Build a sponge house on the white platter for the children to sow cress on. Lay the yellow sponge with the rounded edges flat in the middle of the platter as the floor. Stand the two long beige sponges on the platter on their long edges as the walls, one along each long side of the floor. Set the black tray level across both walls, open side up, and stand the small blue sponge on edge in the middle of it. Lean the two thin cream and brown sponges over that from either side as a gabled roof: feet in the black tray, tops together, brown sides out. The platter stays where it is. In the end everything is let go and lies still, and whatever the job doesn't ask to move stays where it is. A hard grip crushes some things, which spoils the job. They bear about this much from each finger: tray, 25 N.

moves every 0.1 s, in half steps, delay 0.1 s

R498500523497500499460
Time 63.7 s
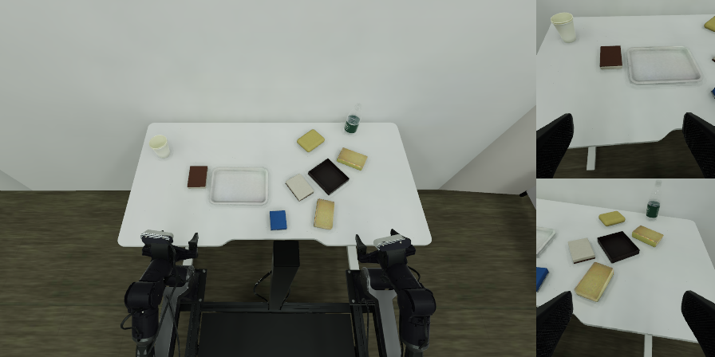C560 R580700322491550586599492515100 L436703324508558581600495494100

R495500547496498501460
R495502573494498502460
R495506587491498501460
R494508593491498501460
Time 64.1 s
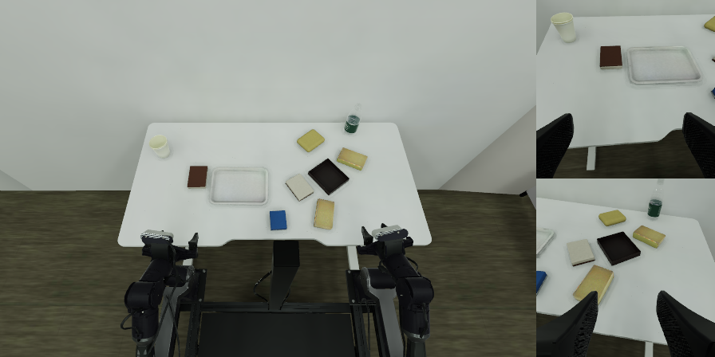C560 R580700330490553584598493516045 L436703324508558581600495494100

R496506567496498501471
R496508567496498501486
R496512574494498502500
R497514586492498503500
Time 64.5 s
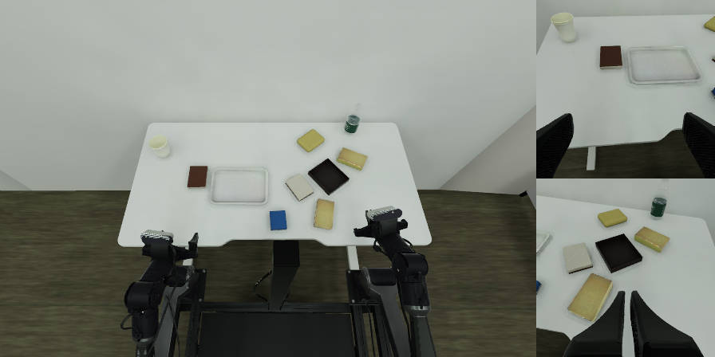C560 R579701341489557582598494518005 L436703324508558581600495494100

R498508566
R499504568498500501500
R496502577500498500500
R495506590498498501500
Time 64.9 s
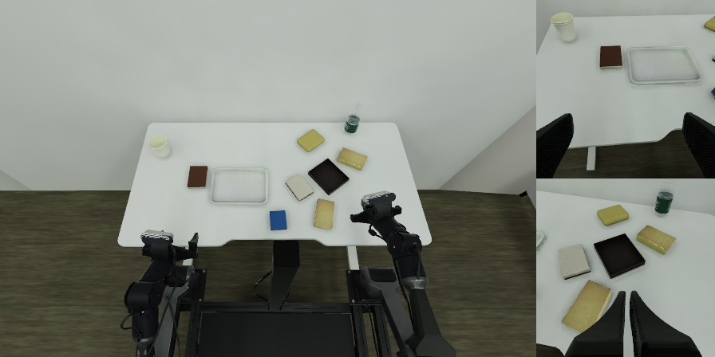C560 R579704353487561579598496519004 L436703324508558581600495494100

R495502568
R495504568500500500500
R495508575499500498500
R494512588497500499500
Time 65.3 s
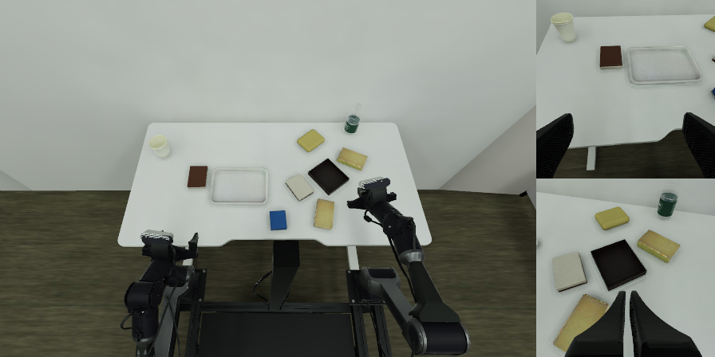C560 R578706364486562577598497520004 L436703324508558581600495494100

R495506565
R494508567
R491514573500500500500
R491516588
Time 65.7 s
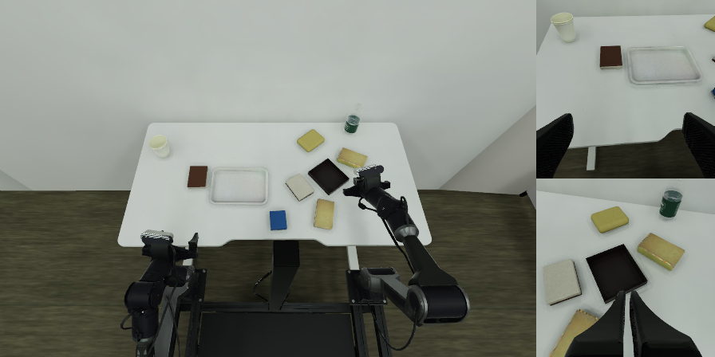C560 R577709375486565575598498520004 L436703324508558581600495494100

R494510567
R494512567500500500500
R491516573
R489522584
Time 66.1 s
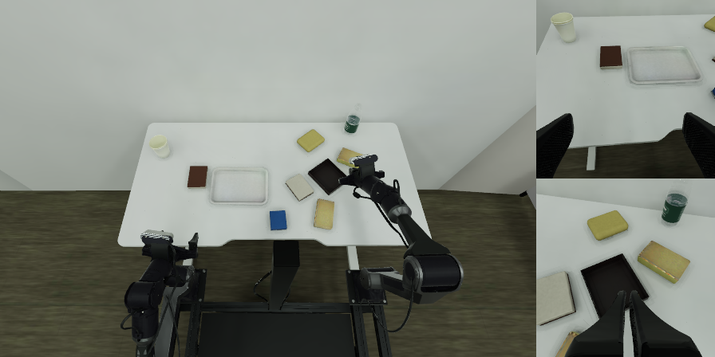C560 R575712387486566574598498520004 L436703324508558581600495494100

R493516562
R494516564
R491518573500500500500
R489524584
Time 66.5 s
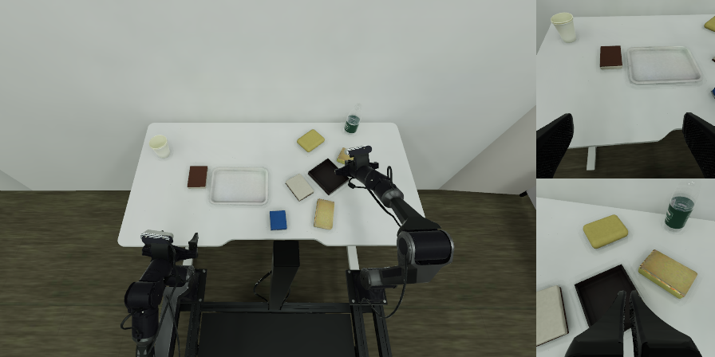C560 R574716398486567573598498520004 L436703324508558581600495494100

R493518562
R493520562
R491522570
R489528582
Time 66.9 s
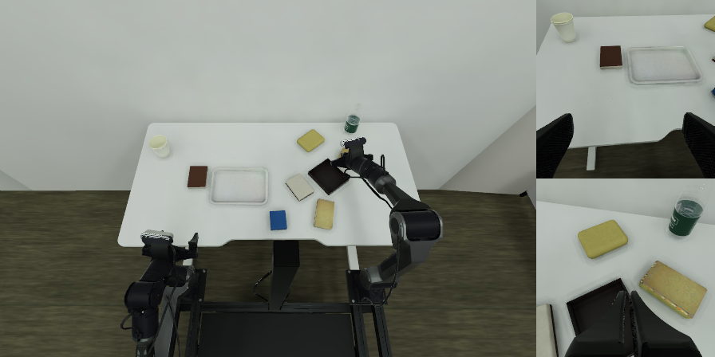C560 R573720409486567573598499520004 L436703324508558581600495494100

R492520560
R492522560
R492524568
R491532580503498501500
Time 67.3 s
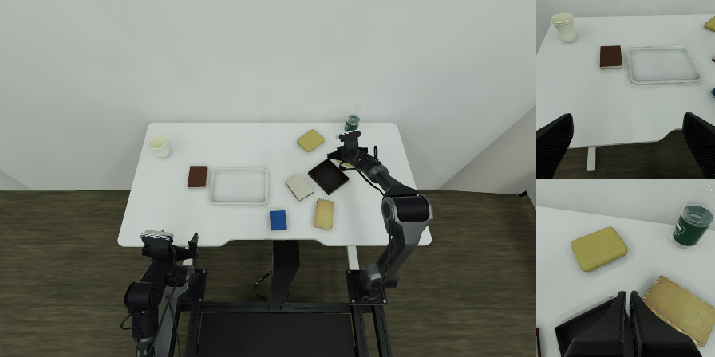C560 R571725420486567573598499520004 L436703324508558581600495494100

R495524558
R494528557
R494532564504500502500
R493538577
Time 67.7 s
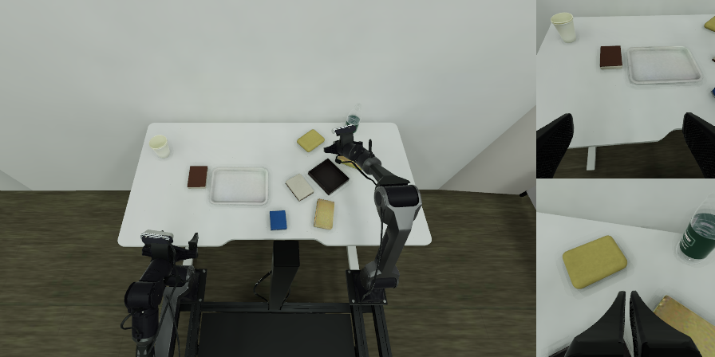C560 R570730430485567573598499521004 L436703324508558581600495494100

R496530555
R498530547503500501500
R499532542503498501500
R497532543
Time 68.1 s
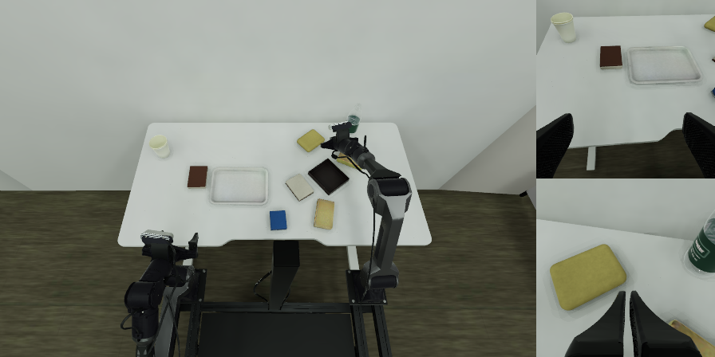C560 R568736439484566574598500521004 L436703324508558581600495494100

R499530539504498502500
R500520529
R502518518
R506518513
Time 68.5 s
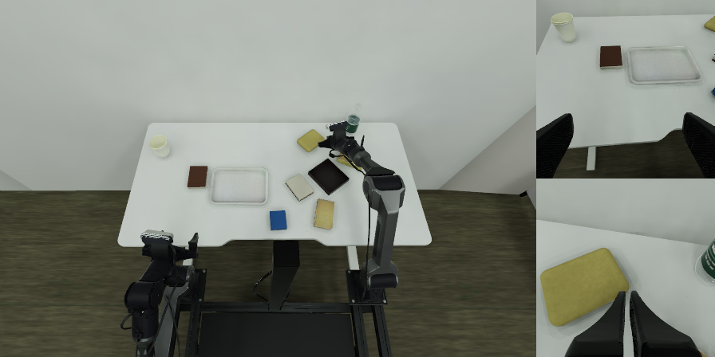C560 R567741445482565574597501523004 L436703324508558581600495494100

R507518510
R509518511
R509516511
R509514511
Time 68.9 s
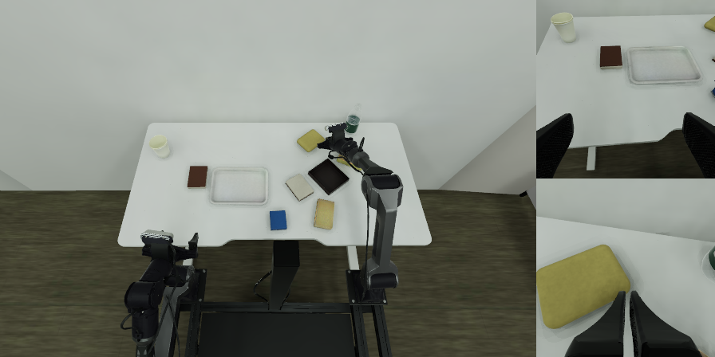C560 R566744445481565574597501524004 L436703324508558581600495494100

R508514509
R510508508
R509504506
R509500506
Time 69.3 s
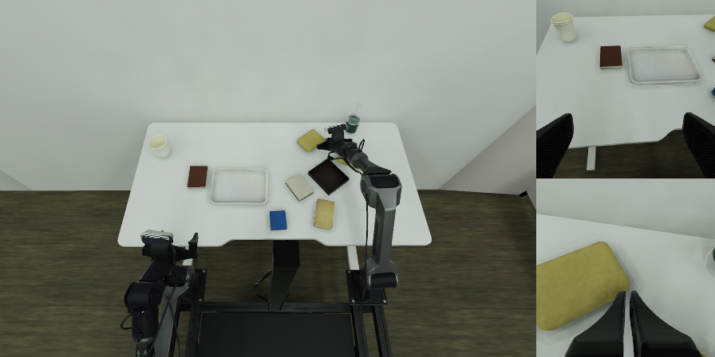C560 R567746446481564574597501523004 L436703324508558581600495494100

R509498506
R508500504
R508500504
R507500503
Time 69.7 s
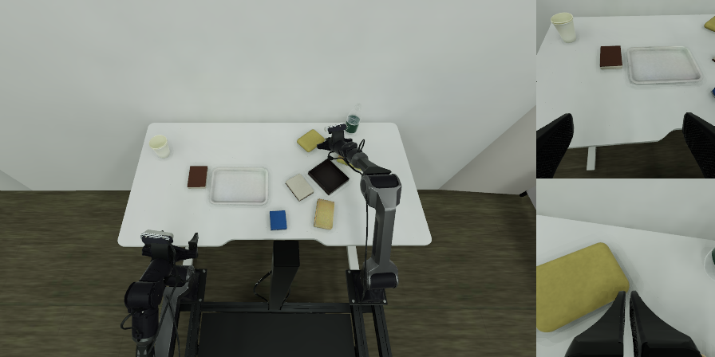C560 R567746446481564574597501523004 L436703324508558581600495494100

R504500502
hold
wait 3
R502506499
R503512498
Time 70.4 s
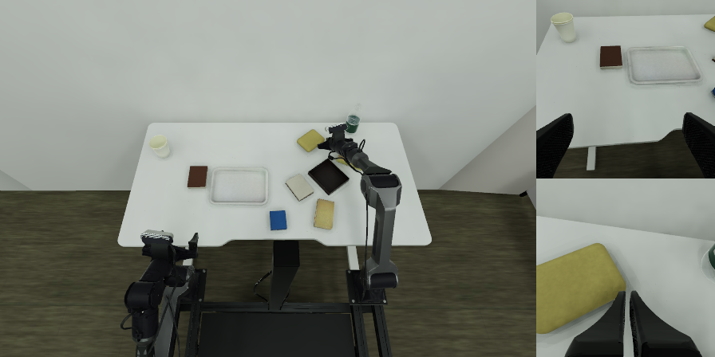C560 R568746447482564575597501523004 L436703324508558581600495494100

R505516497
R506520494497500499500
R504520492
R502522492
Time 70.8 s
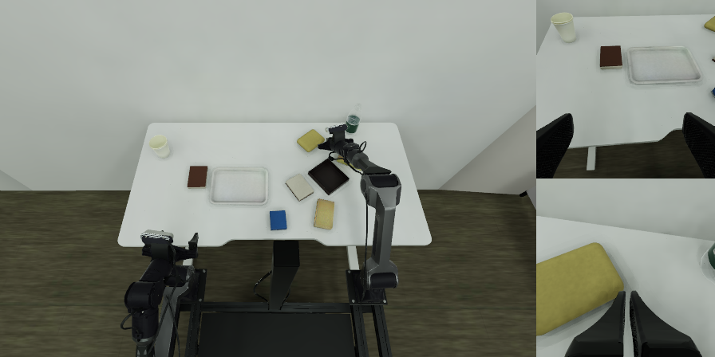C560 R568747447482563575597501523004 L436703324508558581600495494100

R499526491
R499524491
R499526491
R497526492
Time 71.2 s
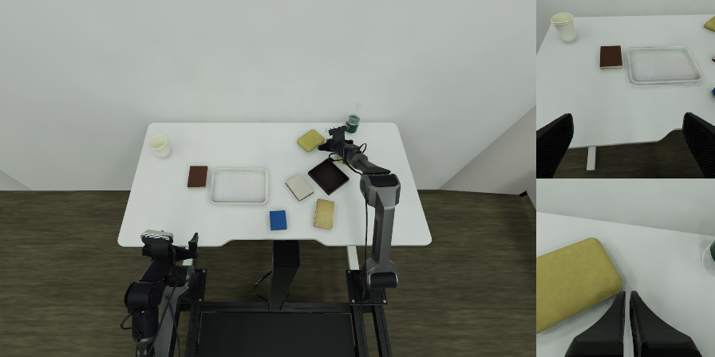C560 R569750447483564575598500522004 L436703324508558581600495494100

R497524492
R497526492
R496526491
R494524492
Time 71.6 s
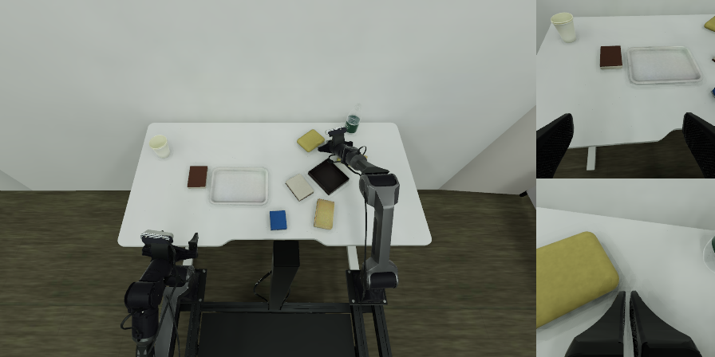C560 R569752447484564575598500521004 L436703324508558581600495494100

R491516497
R487510502
R483504507
R481500510
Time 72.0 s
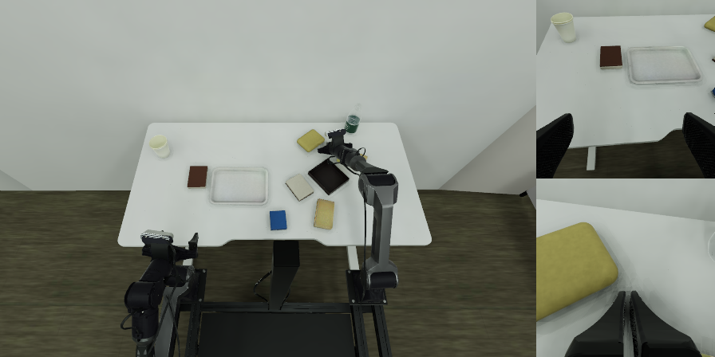C560 R569755447484565574598500521004 L436703324508558581600495494100

R478498510
R477498508
R481500510
R484500513
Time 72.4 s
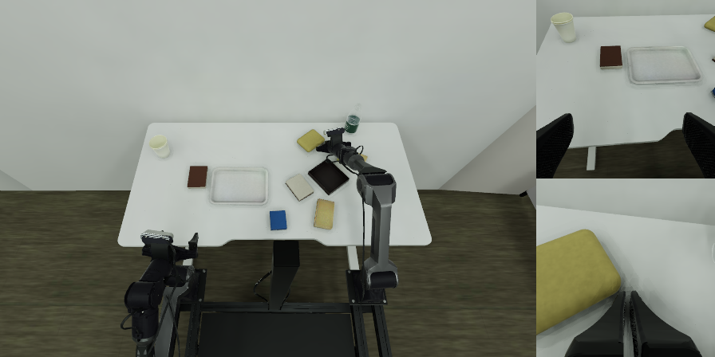C560 R568755449484564575598501520004 L436703324508558581600495494100

R487500513
R487500513
R486500512
R485500510
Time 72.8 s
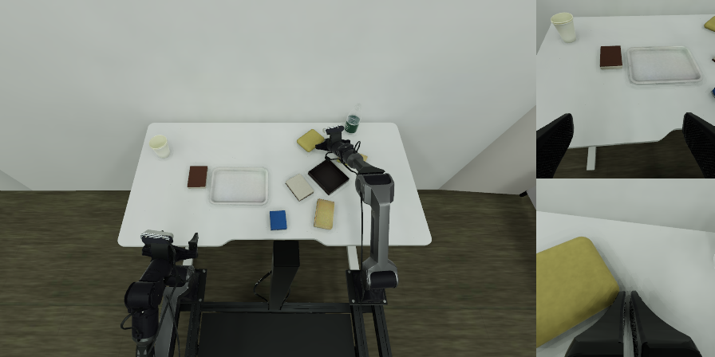C560 R568754452485564576598500520004 L436703324508558581600495494100

R482502509
R481504510
R482504509
R481504510
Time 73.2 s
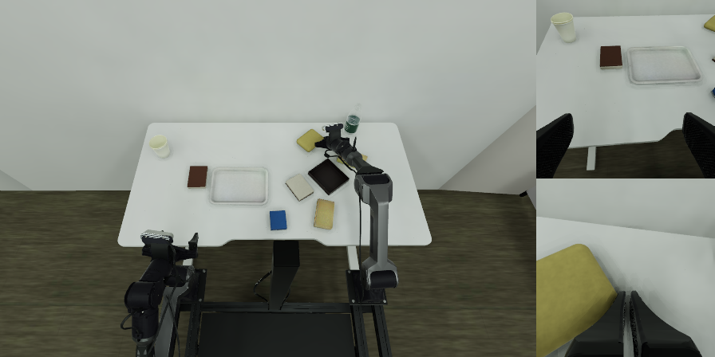C560 R567754455484564575598501520004 L436703324508558581600495494100

R481504510
R479504509
R481504508
R479504509
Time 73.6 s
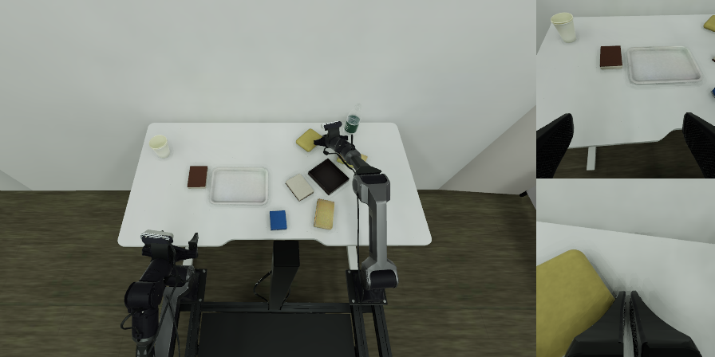C560 R566754457484564575598501520004 L436703324508558581600495494100

R481502508
R478502507
R478504507
R479504509
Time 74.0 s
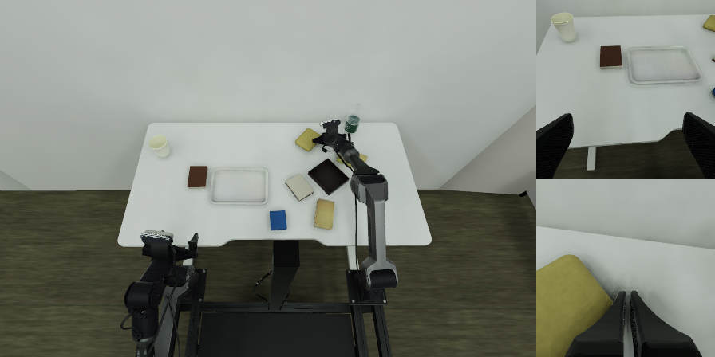C560 R564754460483564575598501521004 L436703324508558581600495494100

R480504506499496498500
R480504506
R480502506
R478502507
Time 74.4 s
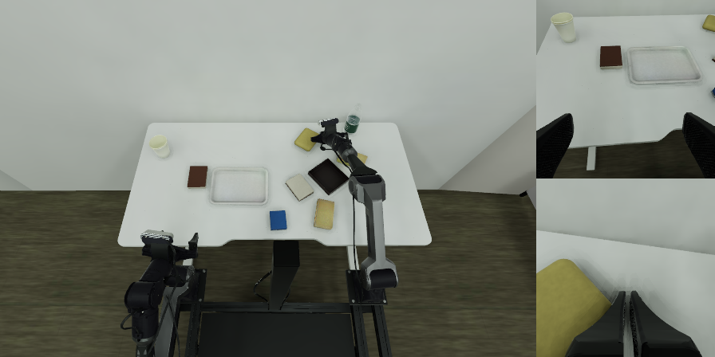C560 R563755462483564575598501521004 L436703324508558581600495494100

R478502507
R478504507
R478504507
R478502507
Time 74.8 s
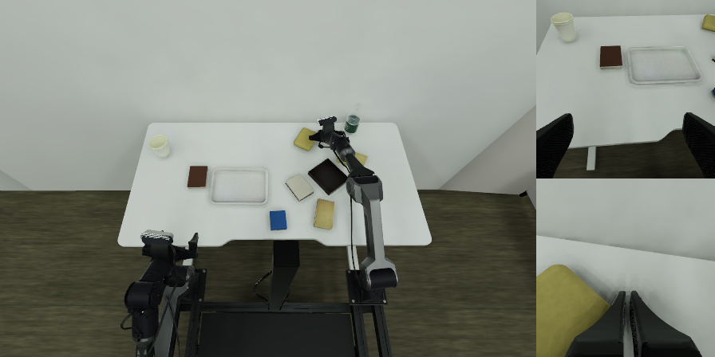C560 R561754464483564575598501521004 L436703324508558581600495494100

R479502504
R479504504
R477502505
R479504504
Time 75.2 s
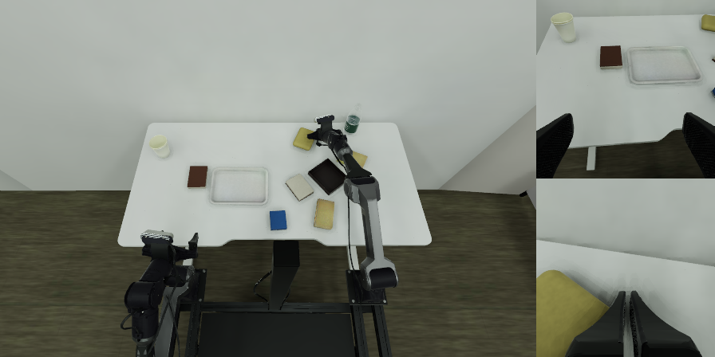C560 R559754466483564575598501522004 L436703324508558581600495494100

R478504503
R478502503
R478502503
R483502499
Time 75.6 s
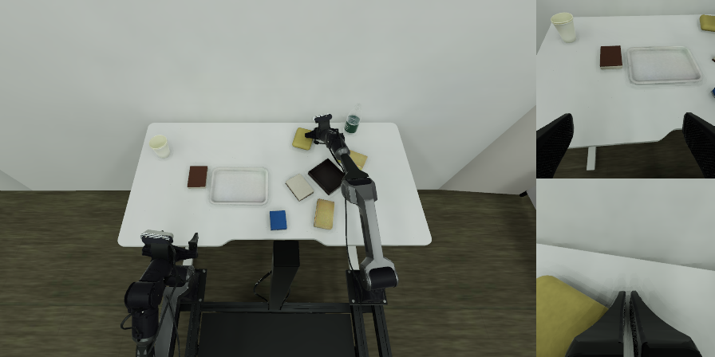C560 R556755467483564575598501522004 L436703324508558581600495494100

R488504496
R491504497
R492502496
R492502496
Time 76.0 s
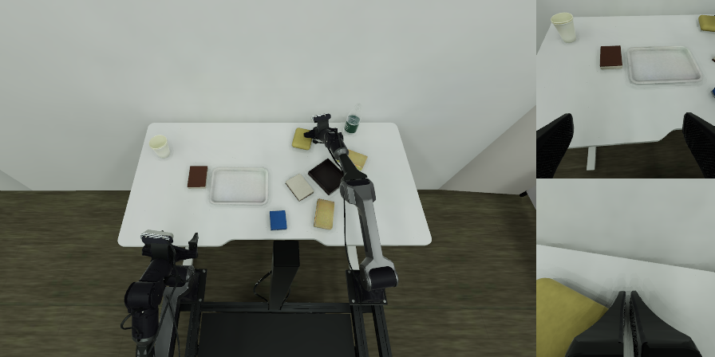C560 R556755468483564575598501522004 L436703324508558581600495494100

R492502496
R492502496
R496500498
hold
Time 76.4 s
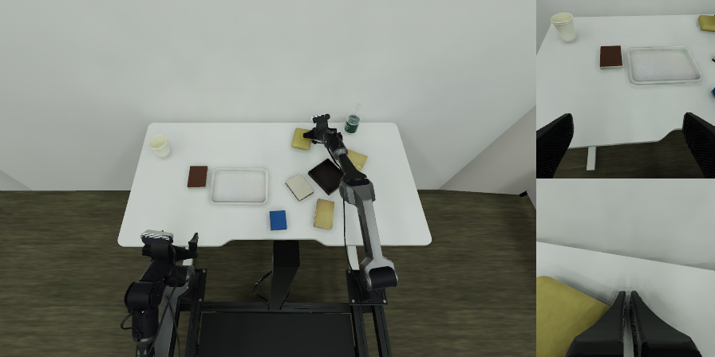C560 R555755467483565574597501522004 L436703324508558581600495494100

hold
hold
hold
R503486491
R506474479
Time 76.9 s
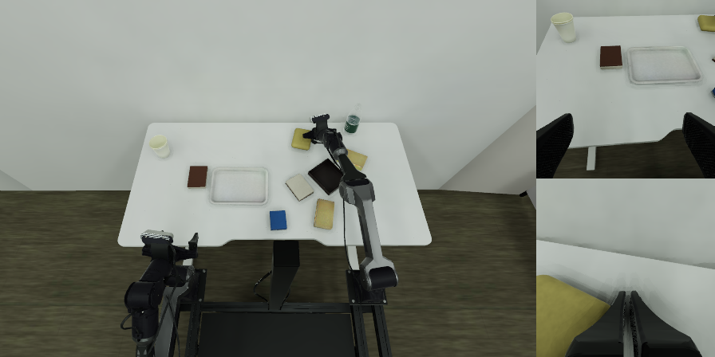C560 R555755467483565574597501523004 L436703324508558581600495494100

R505456468501502502500
R505440461
R487438463503510505500
R472444468499518506500
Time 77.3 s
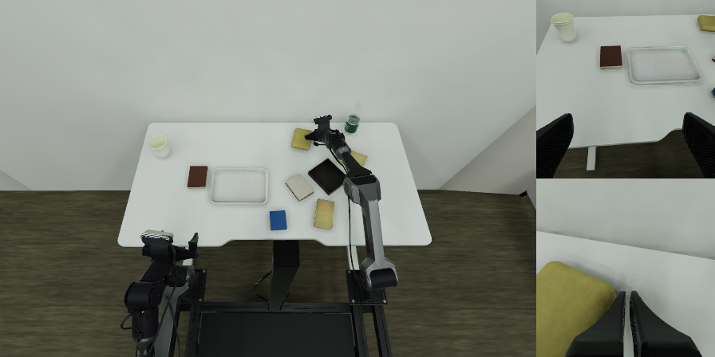C560 R556750461484567572598501521004 L436703324508558581600495494100

R457456471496526505500
R451468470494530502500
R454480466496536501500
R456486467497538499500
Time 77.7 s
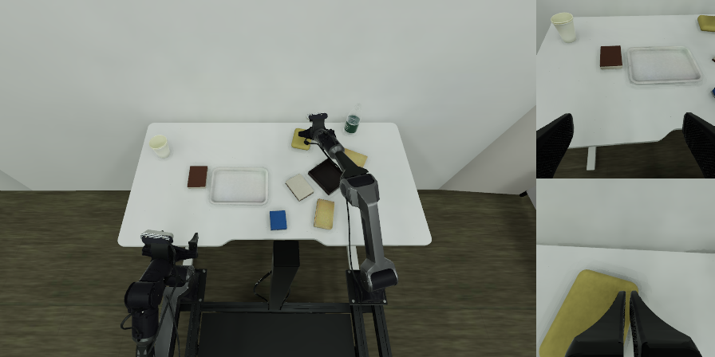C560 R549743456493568573600502508004 L436703324508558581600495494100

R470486477500530500500
R478486481503526498500
R480492484503524498500
R486496486504524499500
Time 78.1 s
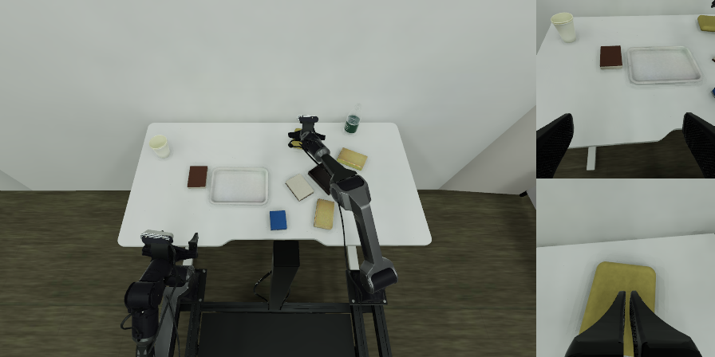C560 R542742452506568573600501491004 L436703324508558581600495494100

R491502489503516498500
R494514494502510499500
R500520500501506497500
R502524503499506498500
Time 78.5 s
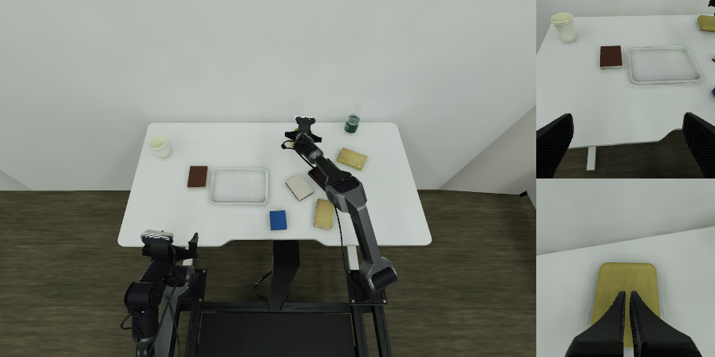C560 R540741450512567574598502483004 L436703324508558581600495494100

R501524504499506498500
R501524504
R499518503501504497500
R501512502
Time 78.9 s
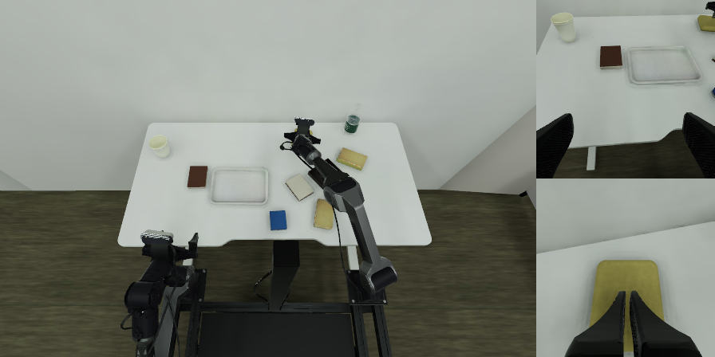C560 R539744451514566573598501480004 L436703324508558581600495494100

R503508501
R502506499
R502506499
R502504499
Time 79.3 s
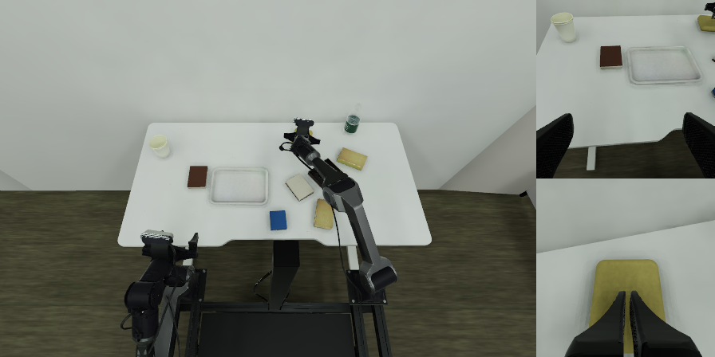C560 R539745451515566574598501479004 L436703324508558581600495494100

hold
hold
hold
hold
R500500500500500500540
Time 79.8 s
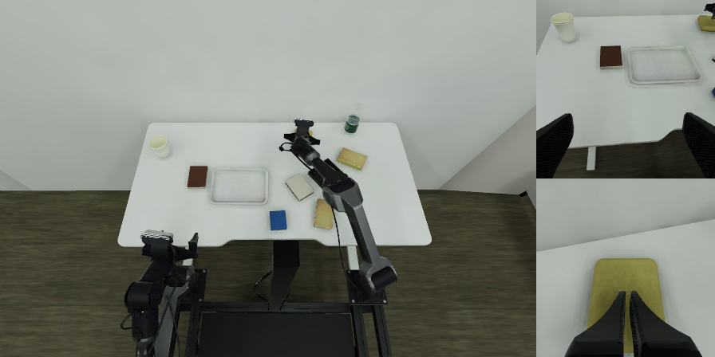C560 R540745451516566573598500479004 L436703324508558581600495494100

R500500500500500500540
R500500500500500500540
R500500500500500500540
R500502500500500500540
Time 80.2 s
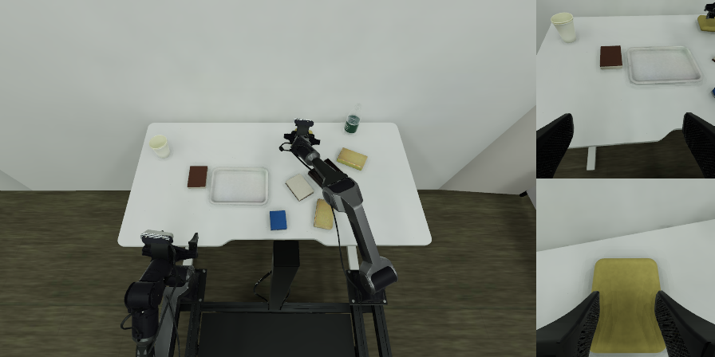C560 R540745451516566573598500479059 L436703324508558581600495494100

R500500500500500500533
R500500500500500500517
R500500500500500500506
hold
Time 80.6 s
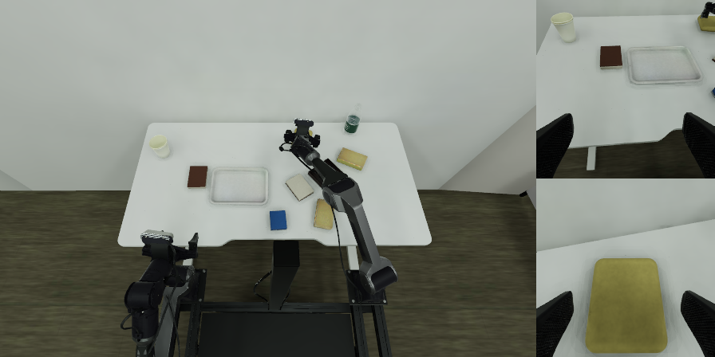C560 R540745451516566573598500479099 L436703324508558581600495494100

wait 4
R499506503
R501512504
R501512504
R502514506
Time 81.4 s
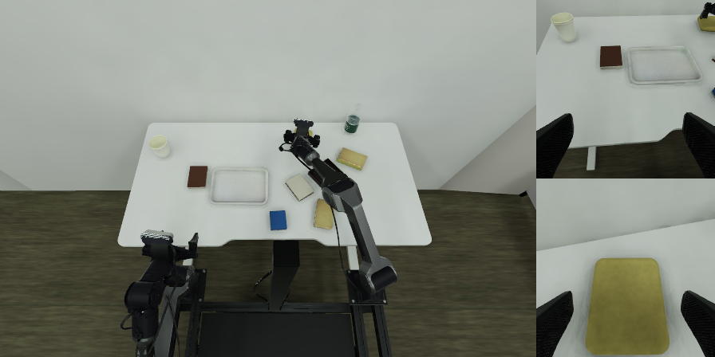C560 R540746451516566573598500479099 L436703324508558581600495494100

R503514508
R503512508
R506512508
R506512508
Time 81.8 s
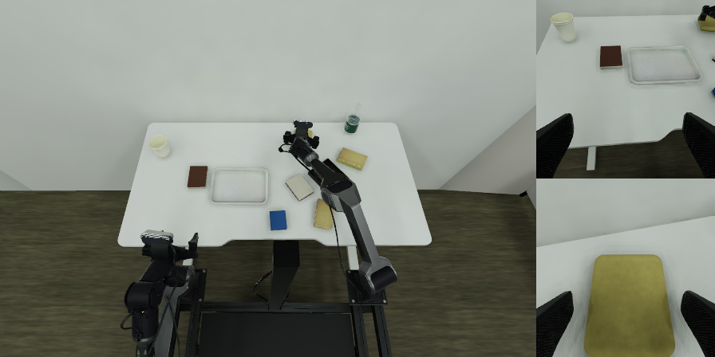C560 R539749452516566573598500479099 L436703324508558581600495494100

R506510508
R506512508
R507514510
R507512510
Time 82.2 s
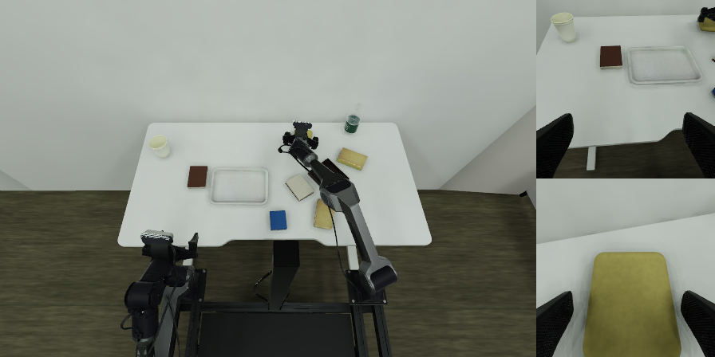C560 R539751453516566573598500479099 L436703324508558581600495494100

R508512512
R508512512
R508510509
R508512509
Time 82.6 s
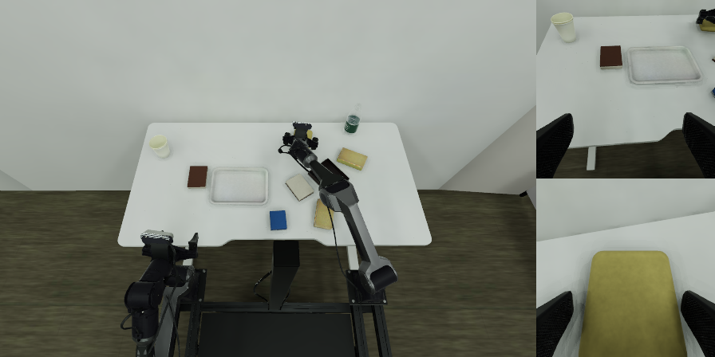C560 R539753454516566573598500479099 L436703324508558581600495494100

R508514512499502503500
R506512513
R507508507
R508506502
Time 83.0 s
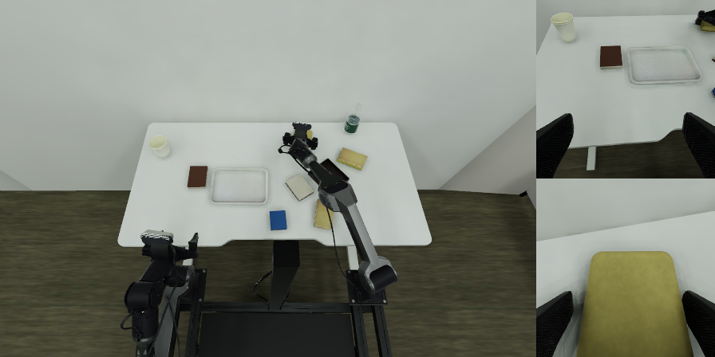C560 R539755455516566574598500479099 L436703324508558581600495494100

R508502502
R508502502
R508502502
R507502500
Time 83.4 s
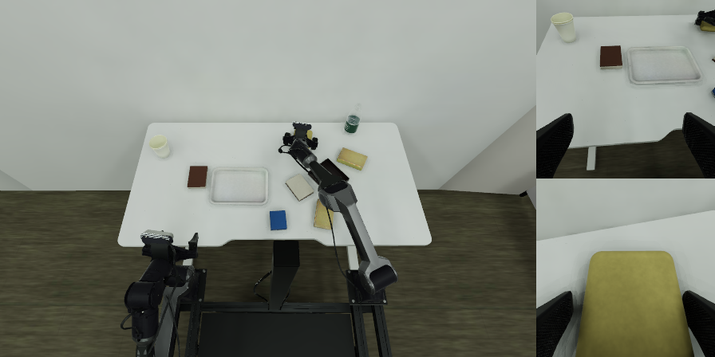C560 R539755456516566574598500479099 L436703324508558581600495494100

R504502499
hold
hold
hold
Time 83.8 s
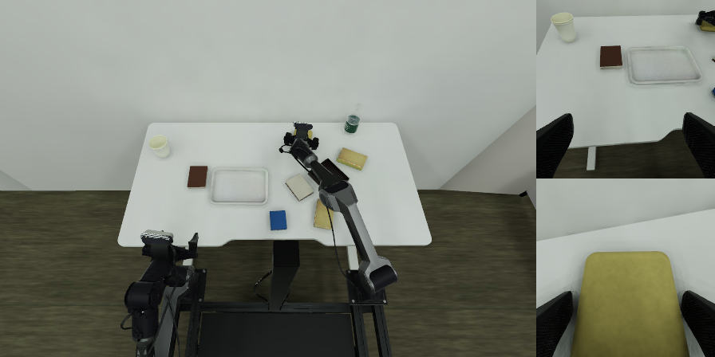C560 R540755456516566573598501478099 L436703324508558581600495494100

R499500498500500500460
R499502498500500500460
R500500500500500500460
R500500500500500500460
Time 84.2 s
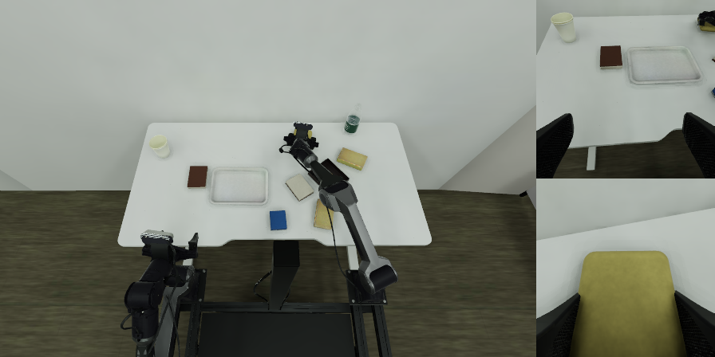C560 R540755456516566573598501478075 L436703324508558581600495494100

R500500500500498500460
R500500500500500500460
R497474499
R494448499
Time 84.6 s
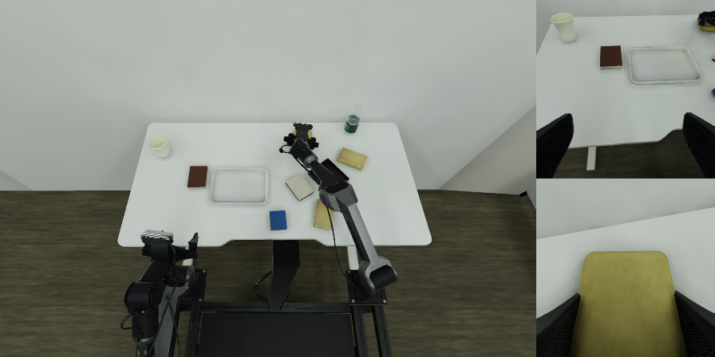C560 R540756455516567573598500478075 L436703324508558581600495494100

R489434495502498499490
R482424495
R460436483503496501490
R436454465
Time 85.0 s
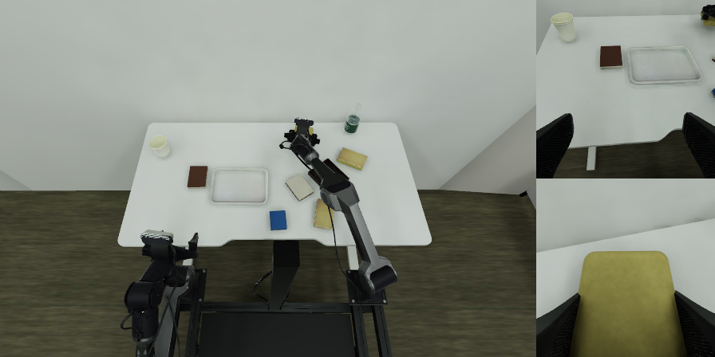C560 R540748455517567573598500478075 L436703324508558581600495494100

R429468461498494501490
R424478454498494501490
R428484452497494499490
R428484449
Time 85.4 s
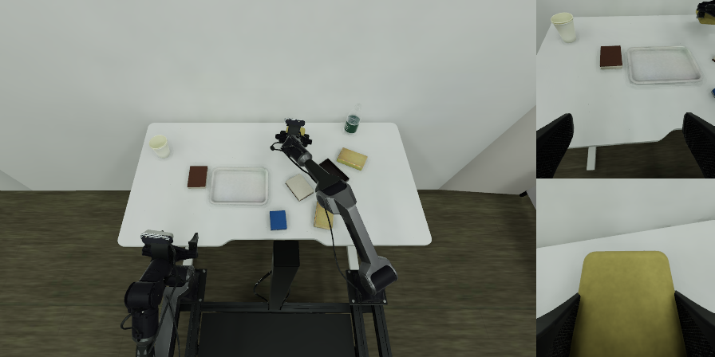C560 R529744449514568572598500481075 L436703324508558581600495494100

R446486462
R446484462502496499490
R442484457
R436484451503496498490
